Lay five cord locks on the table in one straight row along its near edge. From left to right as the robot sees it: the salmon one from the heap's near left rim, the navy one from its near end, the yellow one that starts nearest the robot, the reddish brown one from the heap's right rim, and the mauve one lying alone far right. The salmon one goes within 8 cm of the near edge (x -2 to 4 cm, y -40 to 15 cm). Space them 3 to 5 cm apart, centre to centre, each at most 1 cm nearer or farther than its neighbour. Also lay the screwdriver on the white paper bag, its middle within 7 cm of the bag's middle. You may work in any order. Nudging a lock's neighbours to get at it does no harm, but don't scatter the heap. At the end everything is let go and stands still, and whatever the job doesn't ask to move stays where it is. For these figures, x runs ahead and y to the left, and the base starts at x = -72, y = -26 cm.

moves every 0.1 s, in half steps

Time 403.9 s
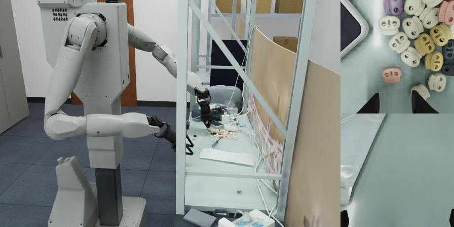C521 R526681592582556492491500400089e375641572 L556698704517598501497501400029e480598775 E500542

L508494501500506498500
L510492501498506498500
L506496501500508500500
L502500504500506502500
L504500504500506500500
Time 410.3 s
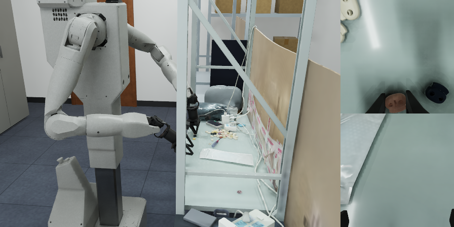C521 R526681592582556492491500400089e376641572 L537702690516598494469499405019e477601777 E500542

R512500517498490504460 L500498502500500500516
R521502534497480508460 L500496502500500500516
R533502547493472511460 L500466504500500500511
R540496540491470511478 L501436508
R532494519493480507494 L503442506
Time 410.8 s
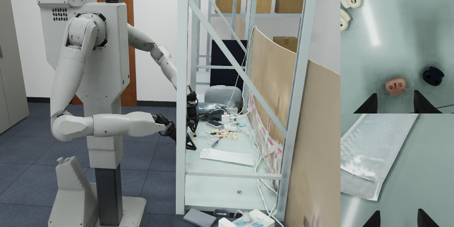C521 R531683603577563506510497401033e385641567 L535697691515599494468499405033e476598780 E500542

R530492515493484507500 L514442523500502496500
R523500528493480509500 L510446543502502496500
R522506540495476511500 L504440556500504496500
R524494516496486504500 L506460544
R530492515492484505500 L511460545500502496500
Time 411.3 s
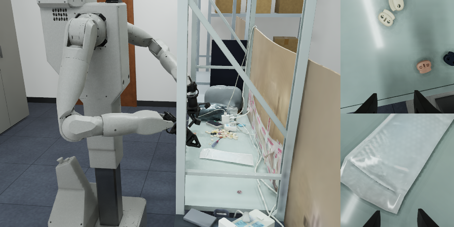C521 R535684610571568516526495404033e396640562 L537686701517598494467500406033e473591788 E500542

R531498533491474509500 L507454546500504496500
R525500534495478509500e567480465 L501460534
R539490526493478507500e579476464 L509476525
R543494530489472511500 L505492508
R548500543487464515500 L499496494e508488499
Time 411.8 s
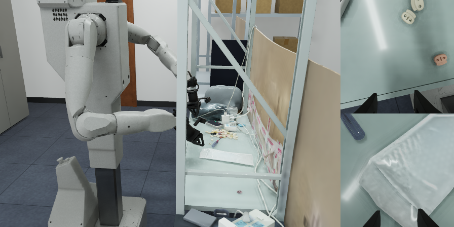C521 R540687620559576526548493413033e412636556 L538681707519598494465501406033e470587793 E500542

R555492549489464513500e621462480 L499496494e508488499
R558492555489462513500e629456485 L503492494
R558496559489458515500e638450491 L505490493
R560498560488456517500e647442500
R564496560486454517500e654436509 L496500500
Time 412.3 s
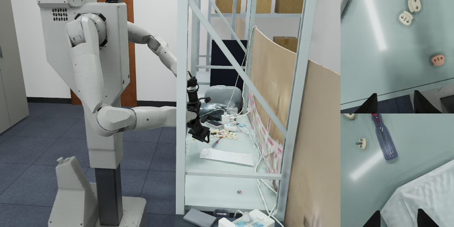C521 R547689632543583535569495428033e433630555 L538681707519598493465501406033e471586793 E500542

R555492547487464513500e628444510
R555492545489464513500e624442516
R551490547491468513500e615446521
R548488540491472509500e601450524
R543486532493478507500e583456522
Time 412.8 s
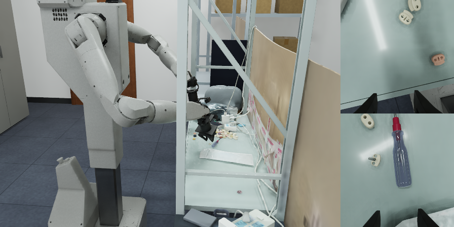C521 R553691641526589537583499445033e452622557 L538681707519598493465501406033e471586793 E500542

R534482519496488502500e552470513
R525484514498492500500
R513494511498492502500
R507502511498492504500
R513498511498494502500
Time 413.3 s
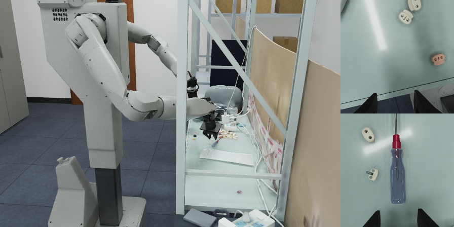C521 R557690644521590537587500451033e461617560 L538681707519598493465500406033e471586793 E500542

R512496515498492502500
R514492519498492502500
R511490511
R508492503e514482497
Re507486493
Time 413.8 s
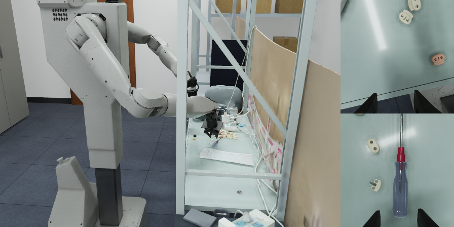C521 R559689647517591538590501456033e465615563 L538681707519598493465500406033e471586793 E500542

hold
R508492495
R502498496
hold
hold
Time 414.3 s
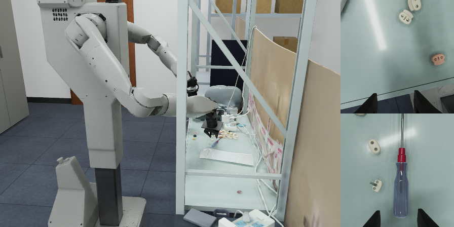C521 R559689648517591538590501456033e465614563 L538681707519598493465500406033e471586793 E500542

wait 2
R502516500
R504530502
R504536500500502498500
R499532506
R493526513
